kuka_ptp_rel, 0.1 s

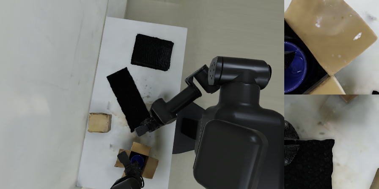R joints 5 -12 45 -102 -24 59 -25, 250 27 22, 35 23 -91, 55 -83 0, 8. L joints -42 54 -79 -107 72 67 26, 280 267 69, 8 6 -99, -75 -65 -10, 23. Camera 266 -73 1148, 2 -10 -99, -99 -15 0

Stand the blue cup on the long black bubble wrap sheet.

R: GRIP(0.0)
L: GRIP(0.0)
